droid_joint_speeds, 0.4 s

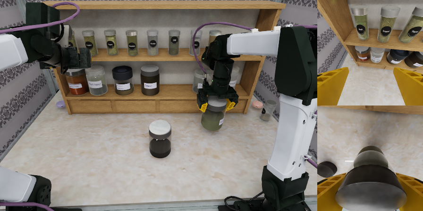R joints 14 103 87 -73 0 13, 325 -223 130, 1 0 -100, 3 -100 0, 78. L joints -6 67 66 -28 -12 -7, 373 283 307, 87 9 -48, 9 -100 -1, 92. Camera -229 12 530, 82 -3 -57, -4 -100 0

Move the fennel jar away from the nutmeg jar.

[-0.03, 0.03, -0.15, 0.24, -0.01, -0.11, 0.60, 0.00, 0.00, 0.00, 0.00, 0.00, 0.00, 0.00]
